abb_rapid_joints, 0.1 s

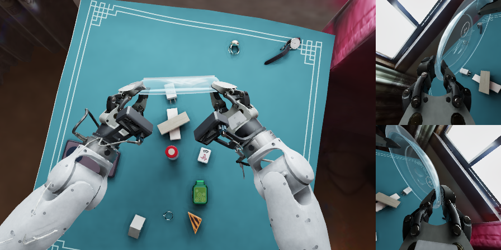R joints -73 -70 64 -89 -111 -19 -8, 518 -33 243, 72 69 -12, 59 -51 62, 10. L joints 84 -63 -58 -100 105 11 -5, 486 126 238, 93 -35 -11, -34 -71 -61, 10. Camera 305 -8 948, 16 3 -99, 17 -99 0
T_ROB_R: MoveAbsJ [-72.7,-70.4,64.1,-88.7,-111.5,-19.0,-8.1], vmax, fine, tool0;
T_ROB_R: g_MoveTo 9.6;
T_ROB_L: MoveAbsJ [84.1,-62.8,-57.7,-100.0,105.3,11.2,-5.3], vmax, fine, tool0;
T_ROB_L: g_MoveTo 10.0;

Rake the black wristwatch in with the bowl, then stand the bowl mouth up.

T_ROB_R: MoveAbsJ [-72.9,-70.4,64.2,-89.0,-111.6,-19.0,-8.0], vmax, fine, tool0;
T_ROB_R: g_MoveTo 0.0;
T_ROB_L: MoveAbsJ [84.1,-62.8,-57.7,-100.0,105.3,11.1,-5.3], vmax, fine, tool0;
T_ROB_L: g_MoveTo 47.6;
